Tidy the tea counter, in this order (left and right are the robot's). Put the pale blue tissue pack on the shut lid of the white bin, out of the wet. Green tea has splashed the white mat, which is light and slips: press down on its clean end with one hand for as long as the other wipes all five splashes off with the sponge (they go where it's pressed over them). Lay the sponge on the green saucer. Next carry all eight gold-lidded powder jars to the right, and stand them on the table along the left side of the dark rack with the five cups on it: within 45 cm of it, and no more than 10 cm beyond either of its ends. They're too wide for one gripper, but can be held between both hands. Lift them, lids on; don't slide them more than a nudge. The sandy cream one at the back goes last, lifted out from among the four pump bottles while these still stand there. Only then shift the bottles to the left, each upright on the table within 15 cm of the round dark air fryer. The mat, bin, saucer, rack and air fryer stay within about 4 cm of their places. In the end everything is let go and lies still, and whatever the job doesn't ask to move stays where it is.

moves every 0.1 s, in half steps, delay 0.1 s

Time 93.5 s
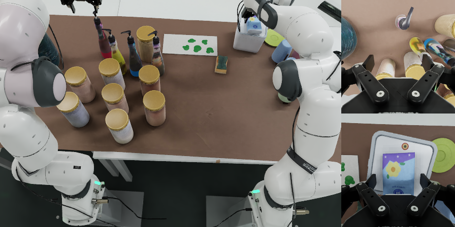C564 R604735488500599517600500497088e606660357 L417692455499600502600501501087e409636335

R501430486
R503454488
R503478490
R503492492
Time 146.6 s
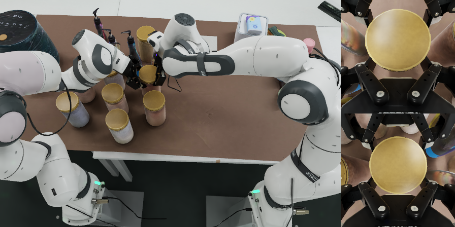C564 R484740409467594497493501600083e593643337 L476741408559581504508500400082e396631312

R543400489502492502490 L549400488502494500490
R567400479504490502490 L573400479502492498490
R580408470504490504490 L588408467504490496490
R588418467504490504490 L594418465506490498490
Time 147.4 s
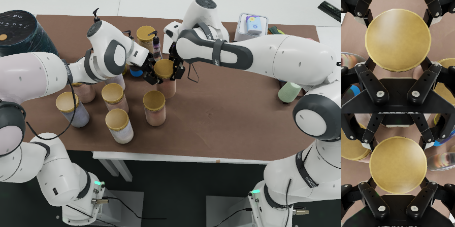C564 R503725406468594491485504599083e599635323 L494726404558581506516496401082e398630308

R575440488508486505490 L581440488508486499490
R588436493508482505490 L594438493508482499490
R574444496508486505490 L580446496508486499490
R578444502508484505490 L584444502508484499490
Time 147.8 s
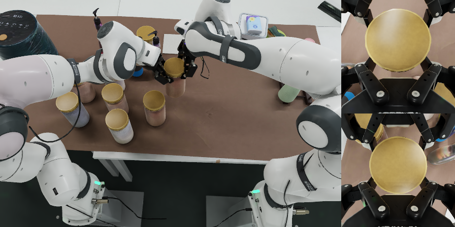C564 R513720404469594489478504597083e599632315 L504721402558581510523496403082e400630307

R581442508508482505490 L587444506508482501490
R589438511506478506490 L597440509508478501490
R573444509506482506490 L581444510508482499490
R575444514507482508490 L583446514508482499490
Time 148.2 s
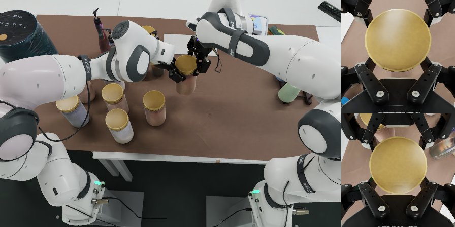C564 R524716406470595486469504595083e600631311 L516717403555582515531497405082e406630309

R578446518507480508490 L586446518508482499490
R586444522507476508490 L596444521508478499490
R571448517507482508490 L580448518510482497490
R575454516507484508490 L584456518510484497490
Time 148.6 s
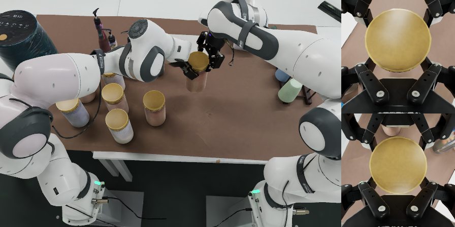C564 R535713408471594483460504592083e601631310 L527715404553583520540496409082e414631312

R581462516506484506490 L590464517510486497490
R591464515506484506490 L600466519510484497490
R577464512506486506490 L585466516510488495490
R583470514506488504490 L590472517510490495490
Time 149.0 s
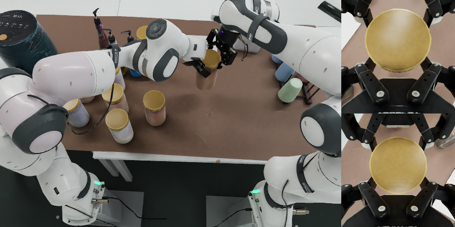C564 R546713411471594481453504588083e603631311 L538714406550583524547497412082e421632315

R587474514508490503490 L594476517510490495490
R595480513508488501490 L604482516510488495490
R581480508506490502490 L587482514510492495490
R585484508506492502490 L591488511508492495490
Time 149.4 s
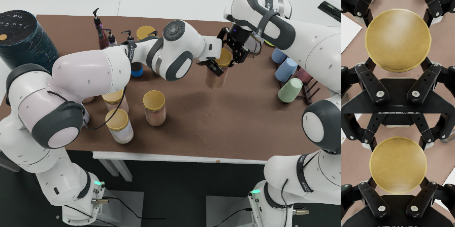C564 R557714413471594480449503586083e604631311 L549715408549583527552498414082e430635319

R587488508506492502490 L593492511508492495490
R595492507506490502490 L601496513508492495490
R581488506504492502490 L587492510508494495490
R583492506504492502490 L589496511508494495490
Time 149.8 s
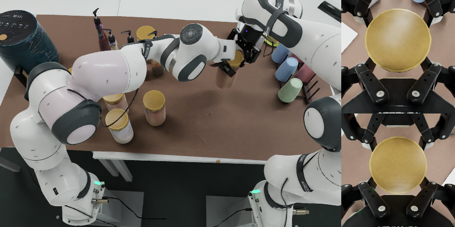C564 R568717415472594479446502584083e606631312 L561718410548583529555498416082e438639323

R585494508504494502490 L591498511508494495490
R593498507504494502490 L599500513508494495490
R577492504504494502490 L583494510508496497490
R581494506504496502490 L585496510508496497490
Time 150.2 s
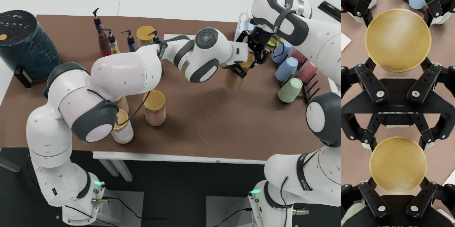C564 R580721416473594478444503583083e608631314 L573722411547582531557498418082e447645327

R583496506506496504490 L589498511508496497490
R591500507506496502490 L597502513508496497490
R575494506506496502490 L581498512508496497490
R579496510506496502490 L585500514508496497490
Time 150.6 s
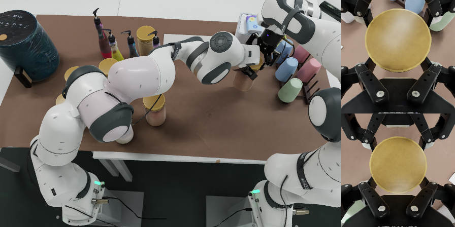C564 R591725417473594477442503582083e610632316 L584726412547583531558498419082e456652330

R581498512508496501490 L587502516508496497490
R589502511508496501490 L596504517508496497490
R575494510508496501490 L581498516508498497490
R577500512508496501490 L583502516510496497490
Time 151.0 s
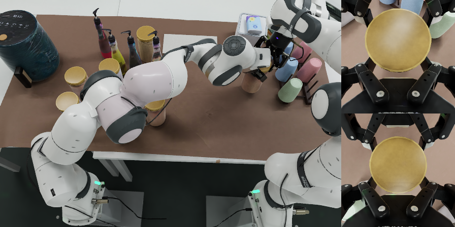C564 R601730418473593477441503581083e613633319 L594731413547583531559497419082e464662333

R579504512508494501490 L586508518510496497490
R571500511508494501490 L575502516510496497490
R555502510508496501490 L561506515510496497490
R539506509508496499490 L545510515510498497490
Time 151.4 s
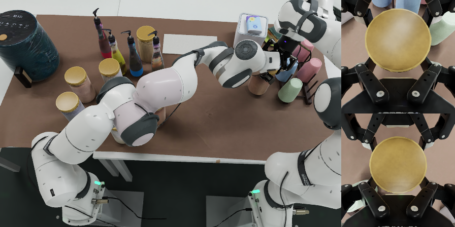C564 R611736419473593476441503580083e616634322 L604737413546583532560498420082e471673335

R525498508508496499490 L529502512510498497490
R514490505508498499490 L521494508508498497490
R508484501508498501490 L515488507508498497490
R506490500508498501490 L510494505508498497490
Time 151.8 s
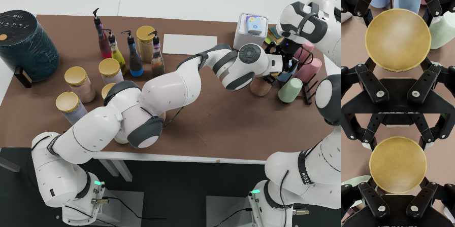C564 R614740420473593476440503580083e618635324 L607741414546583533560498420082e474680336

R504494500508498501490 L510498505508498497490
R504498500508498501490 L510504505508498497490
R504498500508498501490 L510504505508498497490
R504498500508498501490 L510504505508498497490
R504498500508498501490 L510504505508498497490
R504498500506498502490 L510504505508498497490
R506498502506498502490 L508502503508498497490
R510498503506498500490 L506502502508498497490
R515498509506498500490 L500504496508500497490
R521498512506498500490 L493504492508500497490
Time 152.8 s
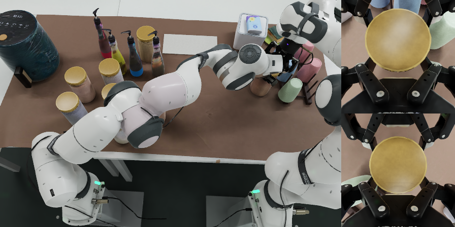C564 R614740420473593477440503580083e618635324 L607741415546583533560498420082e474680336

R530498520506498500514 L485502485506500498514
R536496523506498500505 L474502478506498498505
R538490525506498500505 L470496474504498500505
R536484523 L472476478
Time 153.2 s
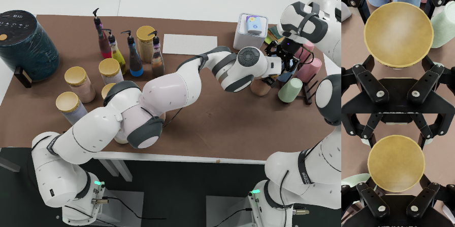C564 R616740422473594478440501580088e618635324 L607745413546583533560499420087e474679335

R529466510 L478426496506496494500
R522450500 L481394507507496491500
R518428493 L483370511507494491500
R517412487 L483362511508494493500
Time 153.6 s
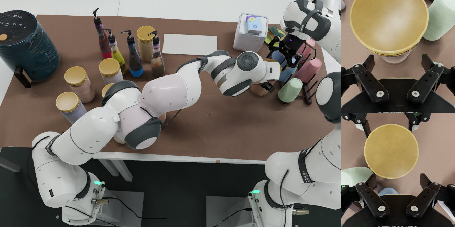C564 R618737426473594481440499580088e619636326 L605745410545583532559499419087e473676334

R517410483 L483368511508496493500
R516412479 L487378511508496493500
R514434475 L489402513508496493500
R512454473 L491424513508496495500
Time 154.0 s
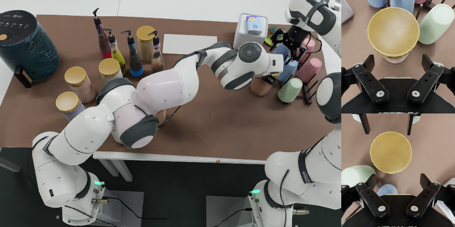C564 R619728428473594481439499580088e619635325 L604733409545583532559499419087e471671333

R512470471 L495438512508496493500
R512478469 L497442514508496493500
R510480475 L497442514508496493500
R507484481 L497442514508496493500
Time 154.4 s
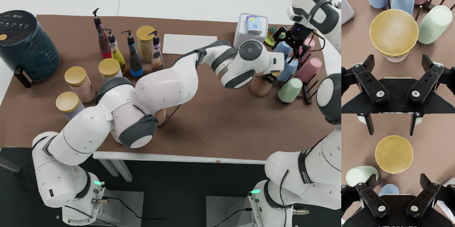C564 R620725426473594479440500580088e619635324 L604732409545583532559499419087e470670333

R503492488 L497446514508496493500
R500500494 L497462510504496494500
R498506496 L498482506
R500508496
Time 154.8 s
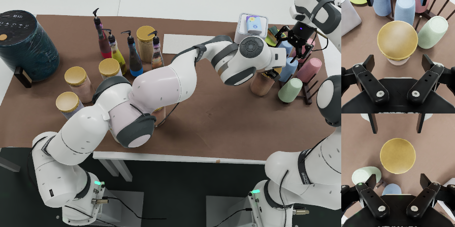C564 R620722424473594479440501580088e618634322 L603724411546581536561500420087e469668332

R500506498 L500508500
L500510496
L500506496
R500500504
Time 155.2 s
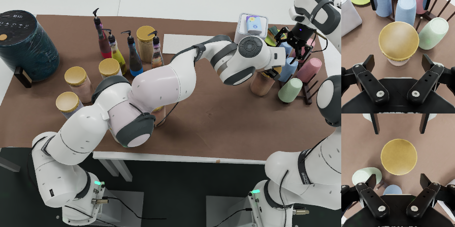C564 R620723424473594478439501579088e618634322 L603725411547581536561500421087e469667333

R500500504
R500500504
hold
hold
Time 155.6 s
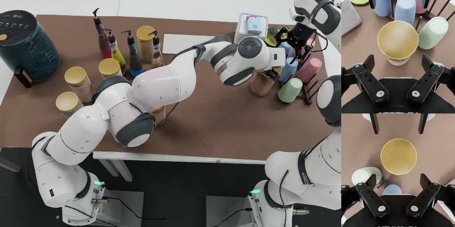C564 R620723424473594479439501579088e618634322 L603725411547581535561500421087e469667333

hold
hold
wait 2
R478500502500500502495 L482488497500506502495
R456500501500502502495 L466474497498512504495
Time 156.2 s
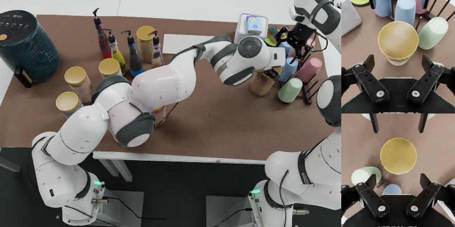C564 R620723424473594479439500579088e618634322 L603725411547581535561499421087e468667333

R426500504500502502495 L441462492498518506500
R402498503 L421456488499524508500
R388496504498506502500 L406456481497526510500
R412496503498508504500 L426470479497520508500
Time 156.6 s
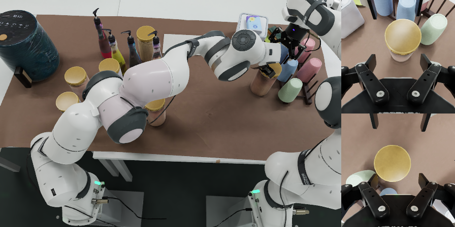C564 R613724424475594479438501578083e616634322 L596719411547582533556501417082e463660333

R412496503498510506500 L424478474495520508500
R410496503498512506500 L422484470495520508500
R398496502499512508500 L411484468493522509500
R410496501498510506500 L426486475492518505500
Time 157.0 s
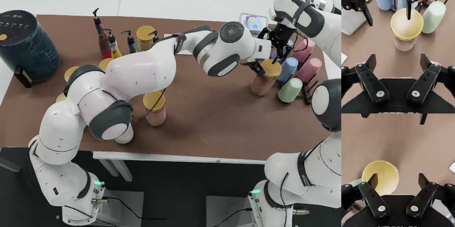C564 R601724424475594479438501579083e614634321 L586715409546584529549503413082e454651331

R406496499498510506500 L420484476492518505500
R402494497498512506500 L416484474492520505500
R392494498499512508500 L408484471492520507500
R410494497499510508500 L424486476494516504500
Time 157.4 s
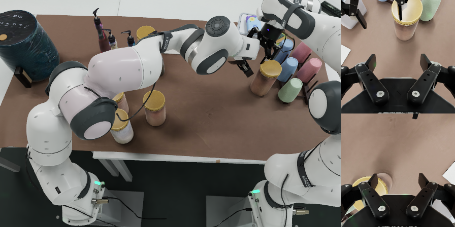C564 R589724424474594479440501580083e612633321 L574712406546586524542504409082e445644328

R409496495499512508500 L420486474494516504500
R405496493499512508500 L418486472492518503500
R395496492497514508500 L410486471492520503500
R409494493496512506500 L426486479494516502500
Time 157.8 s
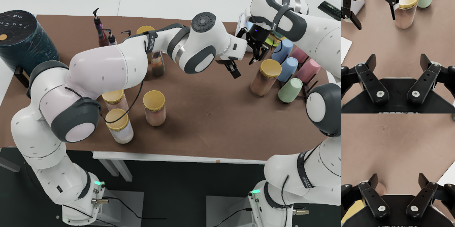C564 R577724424473594480441500581083e610633320 L562710403544587520535504406082e436638324

R407494489496512506500 L422486478494514502500
R403494489497514508500 L422486474494516500500
R393496486497516510500 L414486470492518501500
R411496487497514508500 L430486477494514498500
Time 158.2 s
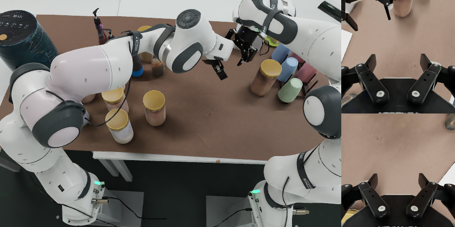C564 R565724422472594481443500582083e608633320 L550709400542589517529504404082e429634319

R410496483497514508500 L426486477494514498500
R406496481497516508500 L424486474494514498500
R396496478495518510500 L414488472494516500500
R412494478495516508500 L430488479494514498500
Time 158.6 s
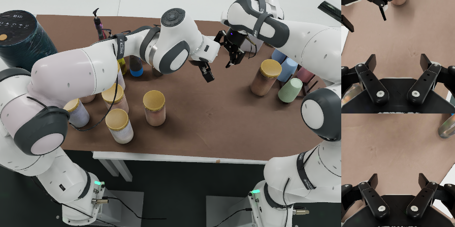C564 R553725420470594482447499585083e606633320 L539709397541590513523504403082e421632313

R412494472495516508500 L428488477494514496500
R409494469495518510500 L424492478494514496500
R401494465495520510500 L416494474494514496500
R417494468495518508500 L432492481494512494500
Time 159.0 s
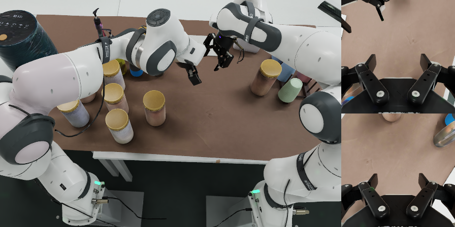C564 R542726417467593483451499587083e604633319 L527710393539592510518503402082e414630308

R419494462495520508500 L432492477496512494500
R417494456495522510500 L430494475496512494500
R408494449495524510500 L422498472494512494500
R424492455495520508500 L438494477493510492500
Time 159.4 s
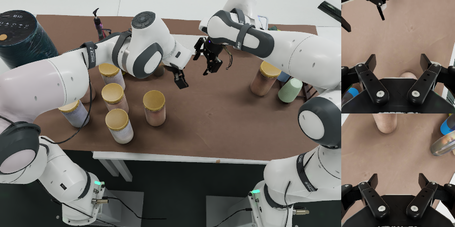C564 R531727412464592485457498590083e602632316 L515712390537593508514503401082e408630302

R426492449495522508500 L434496477495510492500
R426490445495526510500 L432498475495510492500
R419492438493528513500 L426504471495510492500
R434492445495524510500 L442498478495510490500
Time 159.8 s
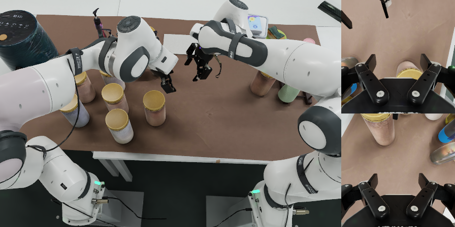C564 R521727405461591487465498593083e600631312 L504715387535593506511503401082e401630296

R435490441495524510500 L440500476495508490500
R433488435495526510500 L438504475495508490500
R426488427493528511500 L430508471495510490500
R439488438493524511500 L444502478495508488500
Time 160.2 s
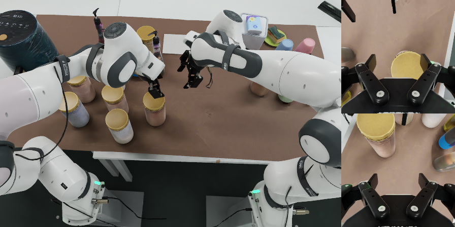C564 R512728397457590491474497596083e598630306 L493719383534594505508502400082e395631291

R443488438493524511500 L446502478497508488500
R448488442493524511500 L452500479497506488500
R450488444493524511500 L456502481497506488500
R452486445495522508500 L461498485497506488500
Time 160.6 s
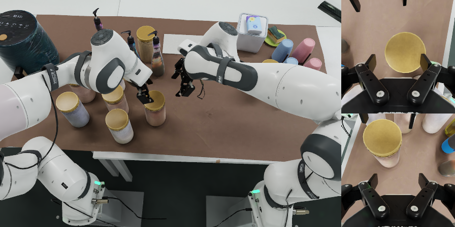C564 R505729389454589494482498598083e597630299 L483724380534594503506501400082e390633286

R456484453495520508500 L469494488497506488500
R465482464495516508500 L481486493499506488500
R470482468495514508500 L488484497499504490500
R470484472493512509500 L490482499499504490500
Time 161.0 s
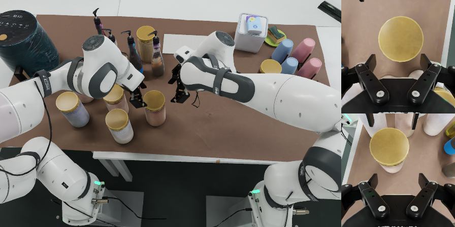C564 R502729383453588497489497599083e597630294 L477727377534594502506500400082e387635282

R468484472493512509500 L490482501499504490500
R466484472493512509500 L490484501499506490500
R466482472493512509500 L488484501499506490500
R466482470493512509500 L488482501499504490500
